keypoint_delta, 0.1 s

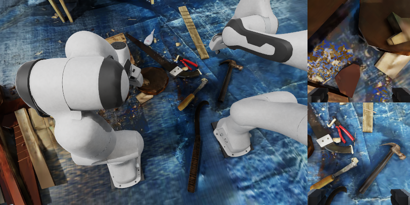R 354 653 566, 1 100 1, 97 -2 26, 78. L -161 842 477, -3 99 -12, 95 -1 -30, 78. Camera 970, 0 92 40, 100 0 0

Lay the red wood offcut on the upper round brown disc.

L453530451493503514516500544
